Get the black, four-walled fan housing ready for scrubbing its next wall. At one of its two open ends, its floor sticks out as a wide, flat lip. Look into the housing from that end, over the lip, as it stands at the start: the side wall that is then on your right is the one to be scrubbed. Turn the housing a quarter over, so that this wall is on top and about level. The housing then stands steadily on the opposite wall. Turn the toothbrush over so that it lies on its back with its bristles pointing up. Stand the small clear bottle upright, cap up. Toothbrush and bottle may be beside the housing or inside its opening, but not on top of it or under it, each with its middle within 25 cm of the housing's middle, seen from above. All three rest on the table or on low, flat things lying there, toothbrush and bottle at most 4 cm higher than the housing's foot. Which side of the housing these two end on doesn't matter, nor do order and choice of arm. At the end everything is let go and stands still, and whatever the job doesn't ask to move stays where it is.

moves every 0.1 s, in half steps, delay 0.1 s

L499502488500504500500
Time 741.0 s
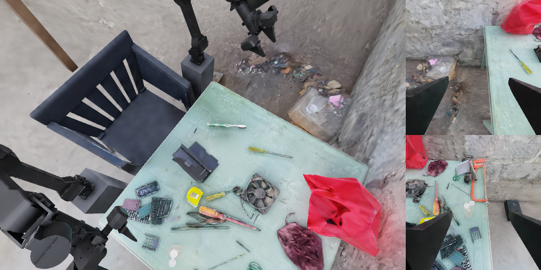C568 R450648223564564457445499417087 L569648401564564457443502418087

L496508455500516500500
L485518409501534502500
L469528364501550502500
L447540331503562501500
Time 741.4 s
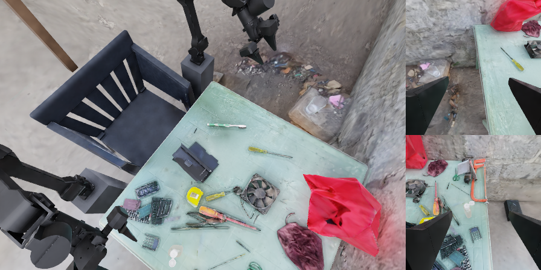C568 R450648223564564457445499417087 L567651389556564448431502428087

L417550308502572499500
L382560300500578500500
L347568304498582501500
L317576321498582501500
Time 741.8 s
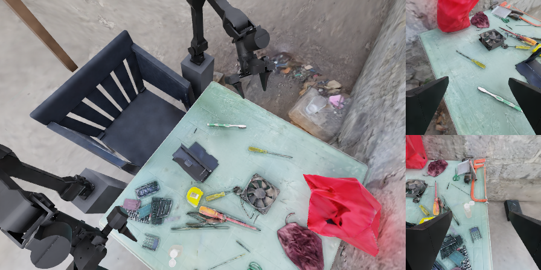C568 R450648223564564457445499417087 L548662351524565428404502471087

L298582346497580499500
L292580380496574498500
L301576412497566499500
L327564443497556499500
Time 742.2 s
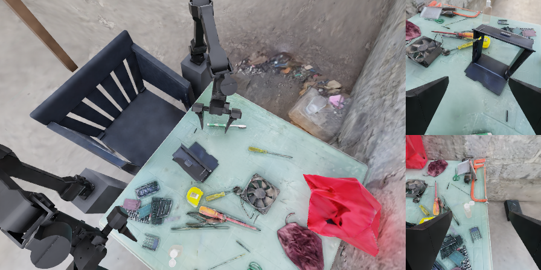C568 R450648223564564457445499417087 L508679322482564425403502524087

L367550467498542501500
L420530484498524501500
L467512493498508501500
L494502499
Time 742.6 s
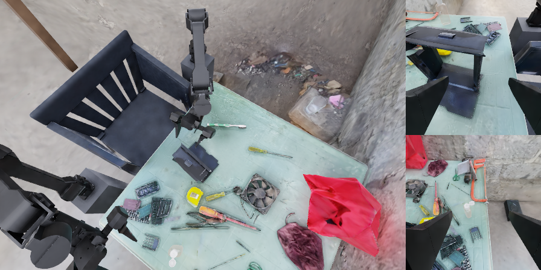C568 R450648223564564457445499417087 L484688316463563431413502549087

hold
hold
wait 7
L496504491500500500488
L493512483500500500488
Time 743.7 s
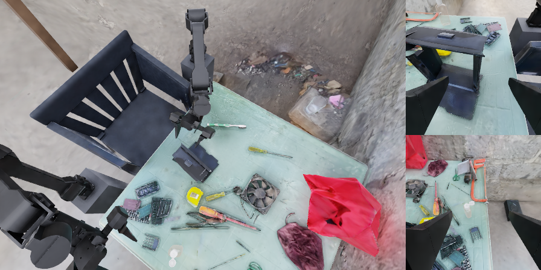C568 R450648223564564457445499417087 L484688316464563431412502548081

L490516478500500500487
L488516479500500500493
L490516478500500500490
L488514479
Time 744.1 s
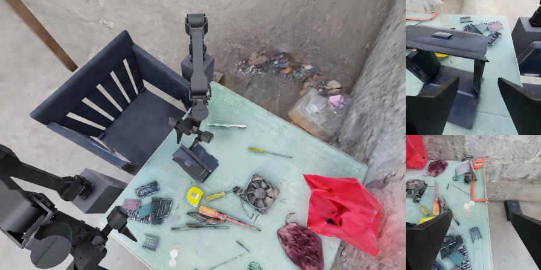C568 R450648223564564457445499417087 L482691312464563431412502548060

L494510487500500500495
L495508489500500500506
L493510486
L493510486
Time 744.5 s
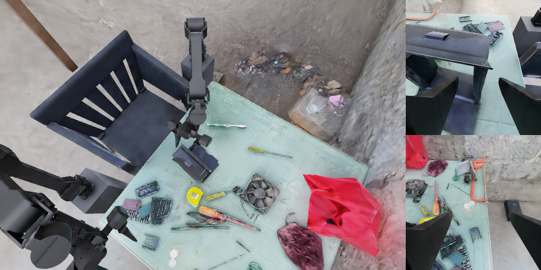C568 R450648223564564457445499417087 L481694309464563431412502548058

L492510488
L492508488
L494510487
L495508489
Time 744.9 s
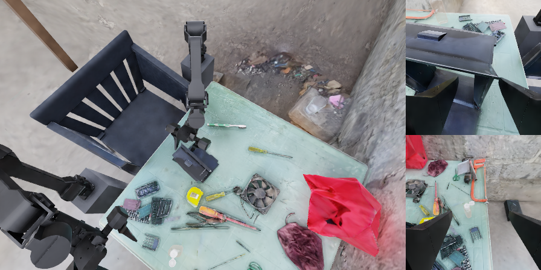C568 R450648223564564457445499417087 L480696307464563431412502548058

L496506491
L496506493
L498504497498500501460
L499500498498500501460
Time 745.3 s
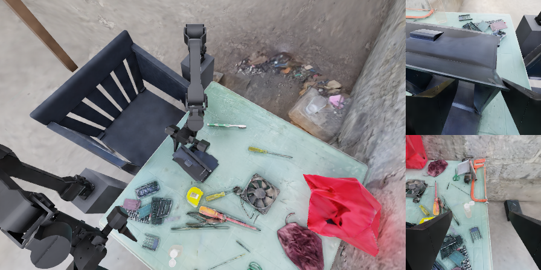C568 R450648223564564457445499417087 L479697305464563431412502548044

L497500499500500500460
L500502500500500500478
L499500498500500500494
L500500500500500500494
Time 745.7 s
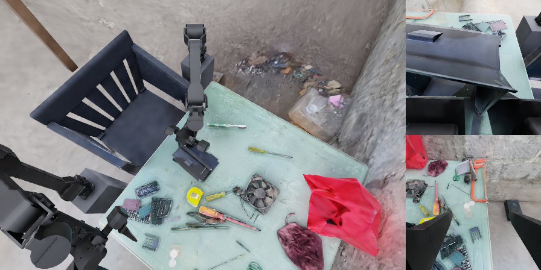C568 R450648223564564457445499417087 L479697305463562431412502548007

L499498498500500500494
L500492500
L500478500
L501474502
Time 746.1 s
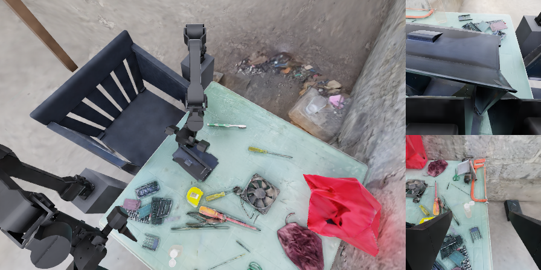C568 R450648223564564457445499417087 L479696306463563432412501548007

L500470500
L500482500
L499492498
hold
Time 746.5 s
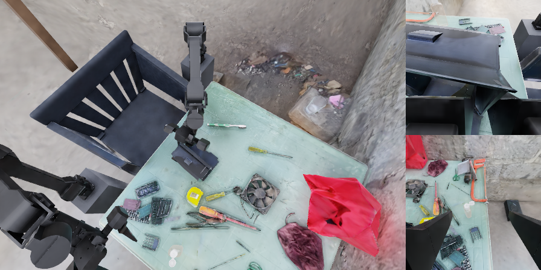C568 R450648223564564457445499417087 L479693305463563431412501548007

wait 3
L504488502498494508494
L503476505498488518494
L509472506500484524494
L508472504500486524494
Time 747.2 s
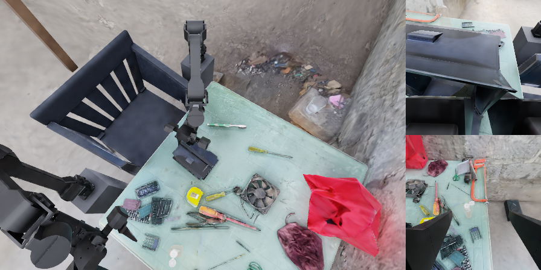C568 R450648223564564457445499417087 L479689306463559428409493541007

L506472506501486523494
L504472507500486522494
L506472506498486523494
L506470506500486524494
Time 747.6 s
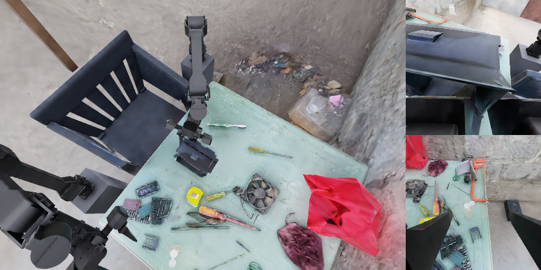C568 R450648223564564457445499417087 L481683307462552424408479531007

L506472506500484524494
L508472504500484524494
L506472506499484527494
L509472506499484527494
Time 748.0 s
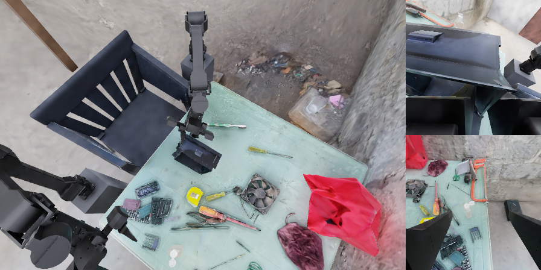C568 R450648223564564457445499417087 L482678307463546419410463521007

L509472506498482530494
L509472506500480532494
L510474508498480533494
L510478508499478534494
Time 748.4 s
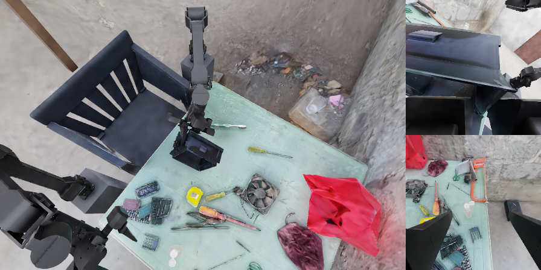C568 R450648223564564457445499417087 L484673308465538414416447510007

L509482506499478534494
L512482507499478534494
L510488508499480534494
L512490507499480534494
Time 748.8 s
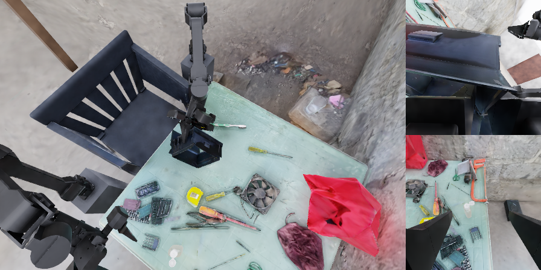C568 R450648223564564457445499417087 L486669309472530409430429498007

L512494507499478534494
L510496508499478534494
L512502507500478536494
L511506505499480534494
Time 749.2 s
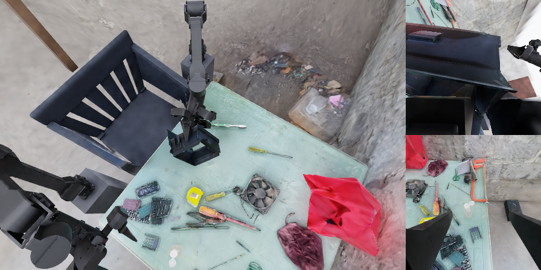C568 R450648223564564457445499417087 L488668311482523404452413488007

L511508505499478534494
L512512507499478534494
L512518507499478534494
L512520507499478534494
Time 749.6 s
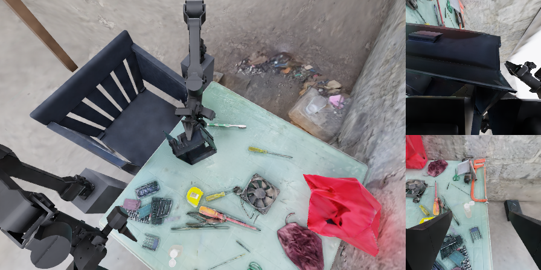C568 R450648223564564457445499417087 L490670312492519402476404483007

L512522507499478534494
L509524506499480534494
L511524505499480534494
L512524507499480534494
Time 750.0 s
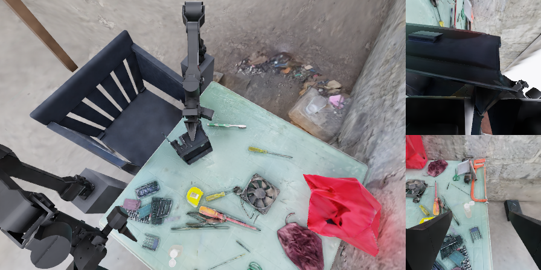C568 R450648223564564457445499417087 L493675313503518402501402482007

L508526504502486521494
L503528501500496507494
L499524498
L500518500
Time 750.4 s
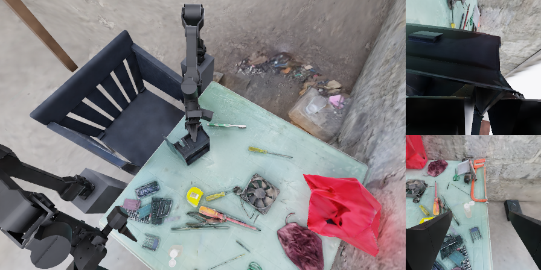C568 R450648223564564457445499417087 L494679314508518402512402483007

L500510500
L500506500
L501504502502500499540
L501502502500500500540
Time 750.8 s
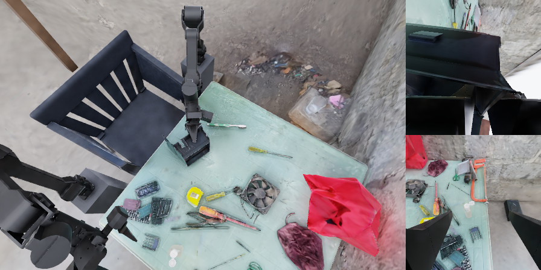C568 R450648223564564457445499417087 L493681314508518402511402483012

L500500500500500500540
L500502500500500500526
L499500510500500500507
L497498521500500500505
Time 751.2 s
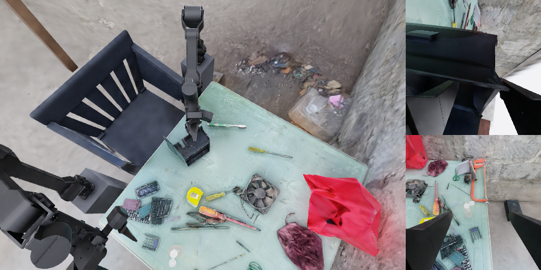C568 R450648223564564457445499417087 L493681315508518402511402483060

L499500527
L498498526
L498498516
L500496514
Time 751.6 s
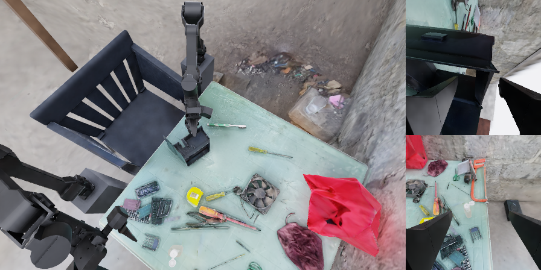C568 R450648223564564457445499417087 L493680319508518402511402483060

L499498517
L498500518
L498492518
L499488520
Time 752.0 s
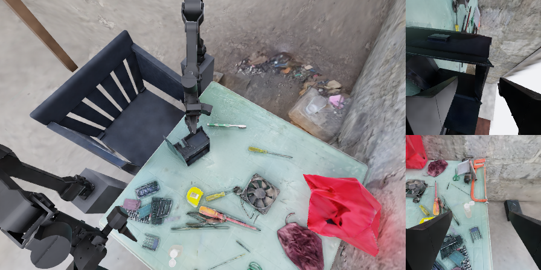C568 R450648223564564457445499417087 L493679322508518402511402483060

L500486522
L498486523
L498486523
L499486520
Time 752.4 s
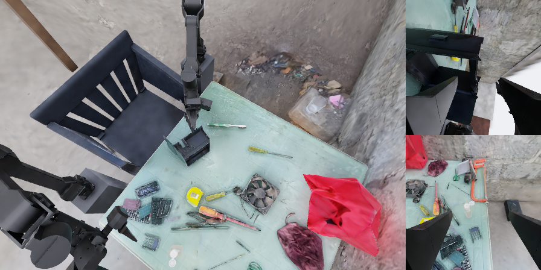C568 R450648223564564457445499417087 L492676327508518402511402483060

L501492512
L501498504
hold
hold
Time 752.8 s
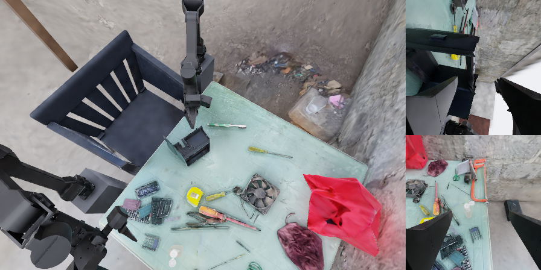C568 R450648223564564457445499417087 L492675328508518402511402483060

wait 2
R509512496
R531542489503496505500
R559584480506494508500
R575622479508492512500
R577646485509490513500
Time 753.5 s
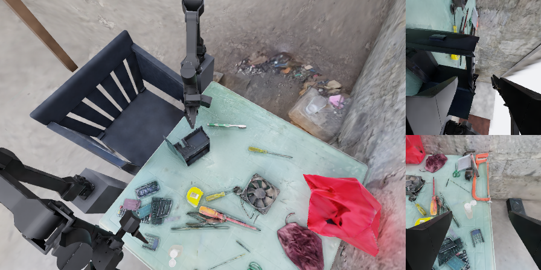C568 R458659220562567460447500415087 L492674328508518402511402483060

R565654493509490513500
R547646502508490512500
R531620506507492510500
R515576504504494507500
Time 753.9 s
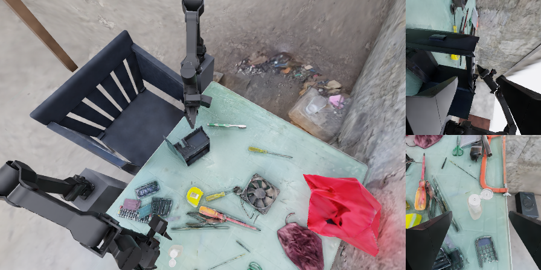C568 R469689219558575469452500412087 L492675328508518402511402483060

R506530501
R503506501
hold
hold
